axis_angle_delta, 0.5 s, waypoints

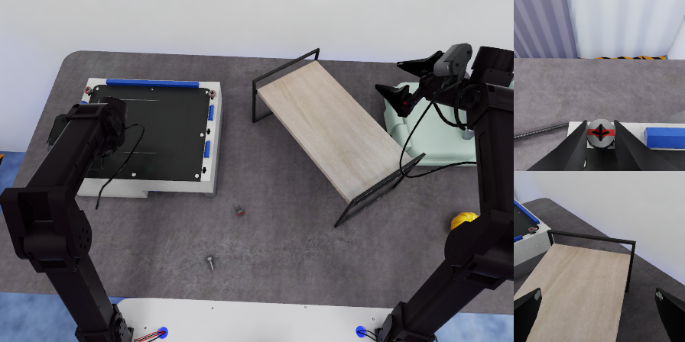R 507 -291 307, 62 70 -35, 74 -67 -3, 88. L 380 456 149, -2 82 -57, 100 1 -2, 20. Camera -6 6 861, 45 -1 -89, 0 -100 1

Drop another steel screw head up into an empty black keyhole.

right position: 0.0 0.0 0.0; rotation: -0.30 -0.77 0.57 0.1
left position: -0.1 -0.1 -0.3; rotation: -0.42 0.07 0.91 0.4; gripper: 0.0
